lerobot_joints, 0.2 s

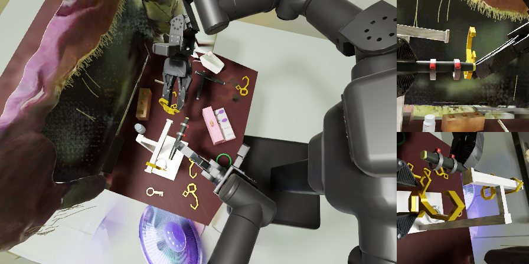R joints -55 -58 50 -102 -48 41 58, 480 -116 220, 3 80 -60, 97 -18 -19, 34. L joints -94 34 -127 -141 49 61 76, 430 12 224, 88 -47 -9, -14 -7 -99, 15. Camera 348 126 859, 4 -25 -97, -99 -17 0
{"right_j1.pos": -55.2, "right_j2.pos": -58.3, "right_j3.pos": 50.2, "right_j4.pos": -102.0, "right_j5.pos": -48.2, "right_j6.pos": 40.8, "right_j7.pos": 57.7, "right_grip.pos": 32, "left_j1.pos": -93.6, "left_j2.pos": 34.3, "left_j3.pos": -127.1, "left_j4.pos": -140.6, "left_j5.pos": 49.3, "left_j6.pos": 60.7, "left_j7.pos": 76.4, "left_grip.pos": 13}

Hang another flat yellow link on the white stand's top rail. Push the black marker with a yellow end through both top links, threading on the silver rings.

{"right_j1.pos": -55.2, "right_j2.pos": -58.3, "right_j3.pos": 50.2, "right_j4.pos": -102.0, "right_j5.pos": -48.2, "right_j6.pos": 40.8, "right_j7.pos": 57.7, "right_grip.pos": 0, "left_j1.pos": -93.4, "left_j2.pos": 34.1, "left_j3.pos": -131.3, "left_j4.pos": -135.0, "left_j5.pos": 41.7, "left_j6.pos": 56.7, "left_j7.pos": 75.4, "left_grip.pos": 0}
